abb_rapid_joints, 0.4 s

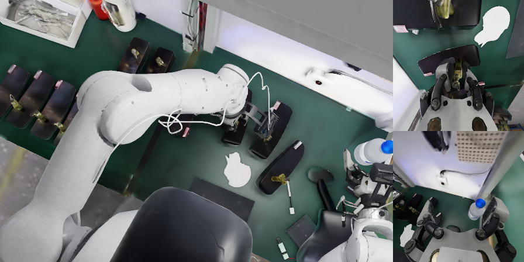R joints -86 -76 121 -128 -50 -26 60, 458 -347 270, 94 24 -25, 25 -97 -1, 120. L joints 150 96 -122 -74 -11 -37 -18, 424 -16 94, -8 -24 -97, -99 14 4, 15. Camera 187 2 1227, 15 7 -99, 41 -91 0
T_ROB_R: MoveAbsJ [-86.3,-76.4,121.2,-127.6,-49.6,-25.7,59.5], vmax, fine, tool0;
T_ROB_R: g_MoveTo 120.2;
T_ROB_L: MoveAbsJ [149.6,96.4,-121.6,-73.8,-11.2,-37.2,-18.1], vmax, fine, tool0;
T_ROB_L: g_MoveTo 14.9;

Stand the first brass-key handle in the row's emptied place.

T_ROB_L: MoveAbsJ [146.3,95.3,-122.0,-77.5,-12.1,-36.9,-18.3], vmax, fine, tool0;
T_ROB_L: g_MoveTo 0.0;
